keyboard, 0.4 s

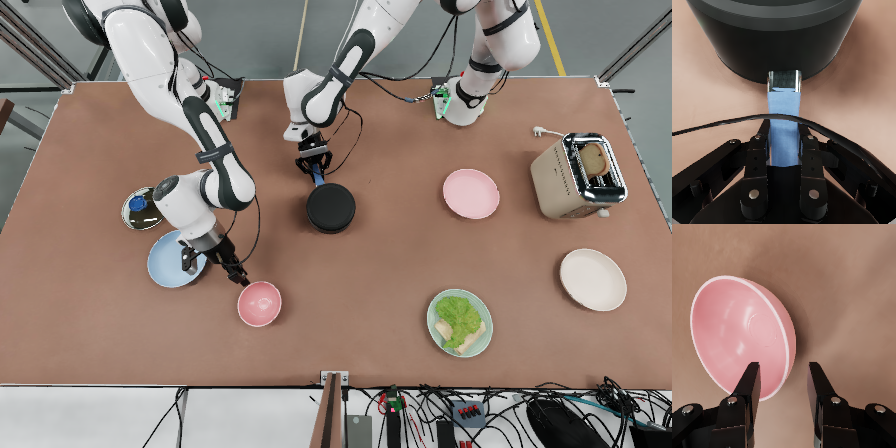R -292 842 127, 26 86 -44, -44 51 74, 36. L -80 905 503, 13 86 -50, -96 -2 -29, 29. Camera 940, -1 94 33, 100 1 0

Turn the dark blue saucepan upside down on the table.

R> d1 f1 s1 x1 L> f11 w1 k3 l1 x29
